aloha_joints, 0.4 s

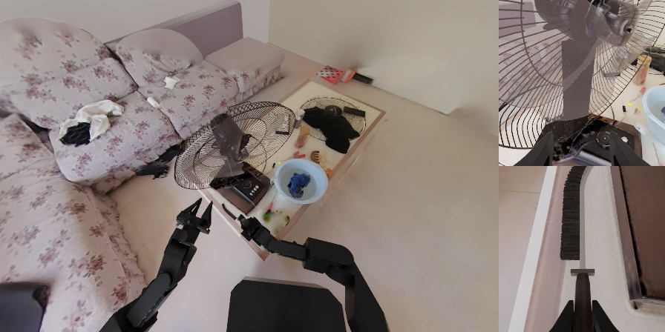R joints -62 -7 86 -76 -61 -26 43, 574 248 41, 42 60 -68, 82 -57 0, 13. L joints 52 -80 -35 120 85 24 -27, 574 359 366, 97 -21 -13, -22 -98 -1, 40. Torso joints 280. Base. Camera 419 163 908, 50 8 -86, 8 -100 -4
[0.903, -1.400, -0.609, 2.097, 1.482, 0.413, -0.472, 0.40, -1.081, -0.117, 1.498, -1.319, -1.063, -0.459, 0.750, 0.13, 0.280, 0.000, 0.000, 0.000]

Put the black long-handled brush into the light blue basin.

[0.834, -1.531, -0.590, 2.039, 1.582, 0.319, -0.291, 0.40, -1.118, -0.102, 1.470, -1.398, -1.065, -0.577, 0.818, 0.00, 0.280, 0.000, 0.000, 0.002]
